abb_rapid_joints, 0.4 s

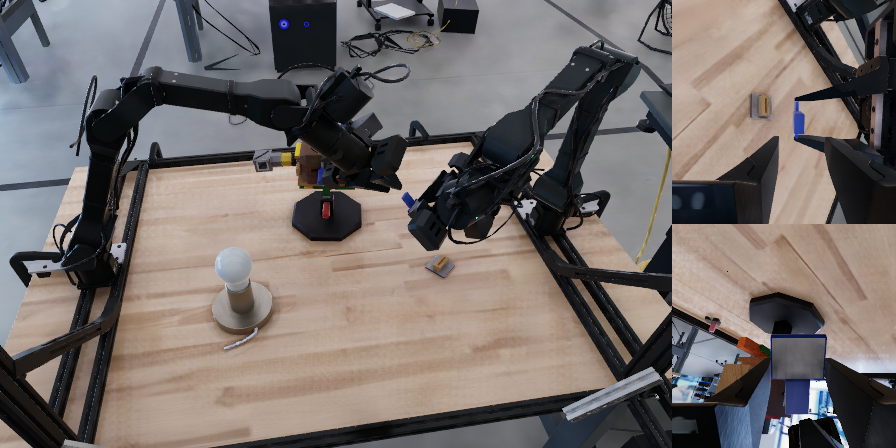R joints 33 92 68 -61 46 -114, -51 -147 166, 58 44 -69, -73 65 -20, 33. L joints -2 115 102 -29 5 -53, -35 -97 206, -10 -73 -68, -61 -49 62, 28. Camera -659 95 726, 72 -11 -69, -15 -99 0
T_ROB_R: MoveAbsJ [32.7,92.0,68.5,-60.9,45.6,-113.6], vmax, fine, tool0;
T_ROB_R: g_MoveTo 33.1;
T_ROB_L: MoveAbsJ [-1.5,114.9,102.0,-29.2,4.5,-53.2], vmax, fine, tool0;
T_ROB_L: g_MoveTo 27.9;

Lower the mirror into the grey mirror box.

T_ROB_R: g_MoveTo 0.0;
T_ROB_L: MoveAbsJ [-1.6,115.8,102.8,-29.0,4.3,-53.1], vmax, fine, tool0;
T_ROB_L: g_MoveTo 27.2;
